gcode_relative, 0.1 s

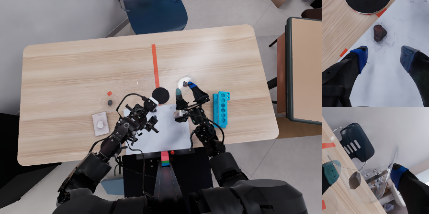R 327 -101 145, 93 33 17, 3 -53 85, 67. L 251 47 60, 34 -36 -87, -72 -70 1, 42. Camera 142 10 752, 19 -2 -98, -10 -99 0

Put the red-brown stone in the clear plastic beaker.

T1 G91 G1 X0.0 Y0.0 Z0.0 A0.0 B0.0 C0.0 S60.9
T2 G91 G1 X0.3 Y-1.2 Z-0.6 A-0.2 B0.0 C0.2 S42.3
